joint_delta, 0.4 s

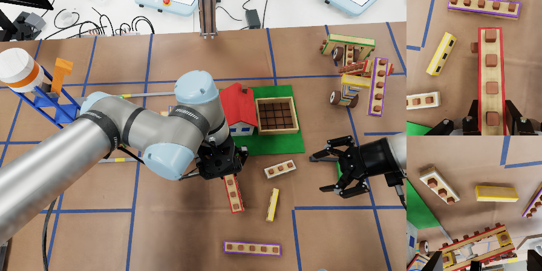R joints 55 -93 127 -88 -54 49, 378 -276 159, -6 76 -65, -99 4 13, 87. L joints -116 -107 -102 -69 73 147, 390 -51 133, -26 -21 -94, -17 97 -17, 31. Camera 192 -19 828, 41 5 -91, 0 -100 -5

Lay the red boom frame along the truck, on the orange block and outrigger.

R559507479483507604501 L525536458551482490469
